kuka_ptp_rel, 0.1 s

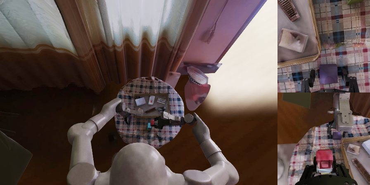R joints 22 44 -47 -76 24 -8 61, 370 -93 173, 1 86 -51, 100 -1 0, 31. L joints -54 16 93 -46 -11 15 -49, 441 93 24, -2 -26 -96, -100 8 0, 61. Camera 62 20 1353, 42 0 -91, 5 -100 2

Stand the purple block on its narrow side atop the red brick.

R: PTP_REL {A1 0.05, A2 -0.81, A3 -0.31, A4 1.19, A5 -0.38, A6 -0.63, A7 -0.09}
R: GRIP(17.8)
L: PTP_REL {A1 0.08, A2 -0.08, A3 0.01, A4 0.06, A5 0.01, A6 0.03, A7 0.06}
L: GRIP(59.8)
